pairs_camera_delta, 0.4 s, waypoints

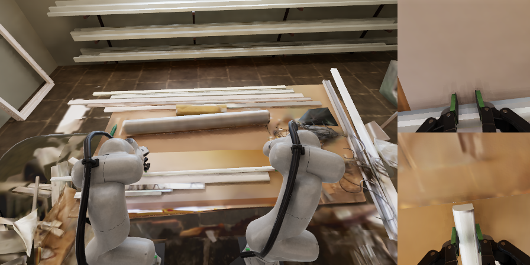R 537 244 1235, 2 65 76, 3 76 -65, 30. L -392 275 1261, 2 65 76, 100 -4 1, 31. Camera 1145, -2 -65 -76

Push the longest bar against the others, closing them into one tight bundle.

R: position x=+74 y=-1 z=+4 rotation rx=+0.0 ry=-0.1 rz=+0.0 grip=-29 | L: position x=+0 y=+1 z=-1 rotation rx=-0.3 ry=+0.1 rz=+0.1 grip=+1
